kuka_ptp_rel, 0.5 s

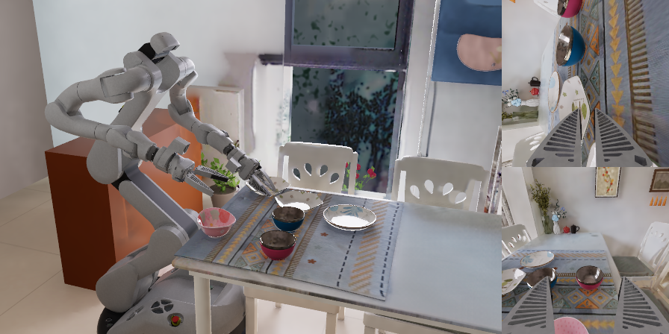R joints -127 3 8 -163 5 -17 6, 344 -256 223, 94 1 -35, 1 -100 0, 119. L joints 91 40 19 -139 65 28 -24, 413 124 61, 81 -25 -53, -55 -1 -83, 23. Camera 965 -1676 856, -31 89 -34, 94 33 0

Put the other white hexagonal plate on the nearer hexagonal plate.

L: PTP_REL {A1 -5.98, A2 -2.07, A3 2.13, A4 5.57, A5 -0.59, A6 -1.30, A7 -0.25}
L: GRIP(0.0)
